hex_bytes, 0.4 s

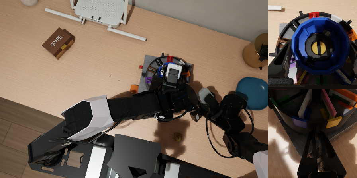R 190 833 163, -62 50 61, 70 0 72, 6. L 121 784 229, 20 59 78, 97 0 -25, 79. Camera 929, 0 98 22, 100 0 0

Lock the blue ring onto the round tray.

800800800800800800FFF85081277A7F3A06810985
